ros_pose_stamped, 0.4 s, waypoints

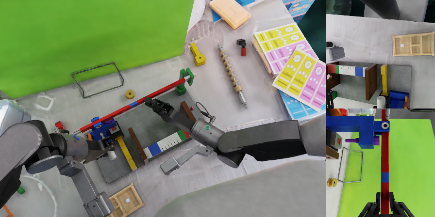R 400 7 174, 78 62 -3, 2 1 100, 16. L 305 147 184, 7 -33 -94, -16 93 -34, 15. Camera 117 64 928, 32 -11 -94, -32 -95 0
right_pose: {position: {x: 0.4003, y: 0.0066, z: 0.1744}, orientation: {x: 0.313, y: 0.644, z: 0.629, w: 0.302}}
right_gripper: {position: 0.0157}
left_pose: {position: {x: 0.3048, y: 0.1468, z: 0.1838}, orientation: {x: -0.083, y: 0.982, z: -0.171, w: 0.021}}
left_gripper: {position: 0.0154}

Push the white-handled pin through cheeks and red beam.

right_pose: {position: {x: 0.4003, y: 0.0064, z: 0.1743}, orientation: {x: 0.313, y: 0.644, z: 0.629, w: 0.302}}
right_gripper: {position: 0.0000}
left_pose: {position: {x: 0.3178, y: 0.1472, z: 0.1810}, orientation: {x: -0.081, y: 0.981, z: -0.172, w: 0.024}}
left_gripper: {position: 0.0000}
